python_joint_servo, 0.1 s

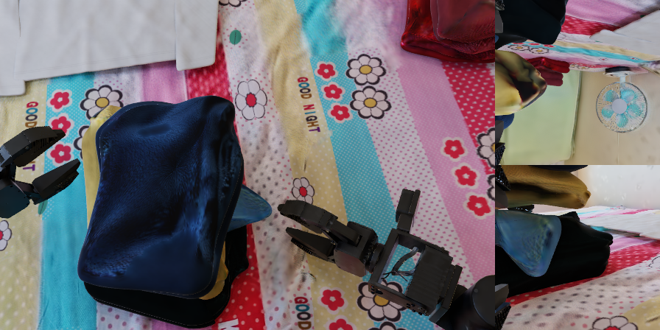R joints 7 -16 -6 -97 -102 59 -8, 409 -77 80, 55 79 -27, -16 -22 -96, 75. L joints -31 30 14 -50 75 80 -31, 544 258 149, 60 -80 -8, 5 -6 100, 82. Camera 155 2 819, 44 -4 -90, -8 -100 0
right.servo_j([0.130, -0.285, -0.105, -1.700, -1.774, 1.022, -0.140])
right.gripper.move(0.075)
left.servo_j([-0.534, 0.524, 0.241, -0.871, 1.311, 1.396, -0.535])
left.gripper.move(0.082)

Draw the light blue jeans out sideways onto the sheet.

right.servo_j([0.177, -0.272, -0.047, -1.762, -1.771, 0.880, -0.167])
right.gripper.move(0.068)
left.servo_j([-0.579, 0.518, 0.184, -0.824, 1.285, 1.371, -0.566])
